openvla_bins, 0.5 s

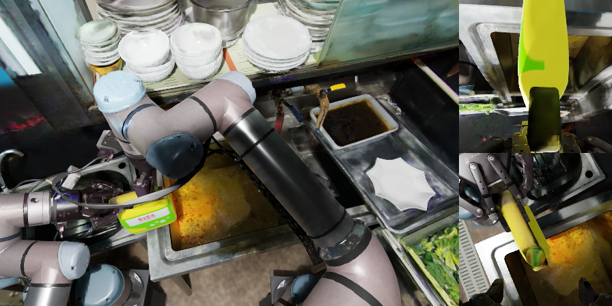R -181 68 674, -2 54 84, 14 -83 54, 88. L -272 125 713, 85 -1 53, -33 -79 51, 30. Camera 1087, 3 -55 -83

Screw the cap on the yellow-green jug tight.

166 110 104 128 128 128 255 128 128 128 128 128 128 1
